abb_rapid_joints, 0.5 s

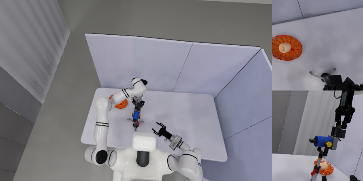R joints -25 105 -104 -90 -55 -59 50, 276 -105 197, 59 79 -14, 79 -54 28, 51. L joints -102 -82 128 53 88 100 -225, 394 37 318, 11 -3 -99, -21 -98 0, 31. Camera -119 42 1399, 50 1 -86, 6 -100 2
T_ROB_R: MoveAbsJ [-25.2,105.2,-103.8,-89.8,-55.0,-59.3,49.5], vmax, fine, tool0;
T_ROB_R: g_MoveTo 51.2;
T_ROB_L: MoveAbsJ [-102.3,-82.0,128.3,53.2,87.9,99.7,-224.7], vmax, fine, tool0;
T_ROB_L: g_MoveTo 31.4;

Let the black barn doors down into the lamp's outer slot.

T_ROB_R: g_MoveTo 51.1;
T_ROB_L: MoveAbsJ [-99.8,-83.4,129.3,55.0,89.1,97.1,-225.5], vmax, fine, tool0;
T_ROB_L: g_MoveTo 18.7;
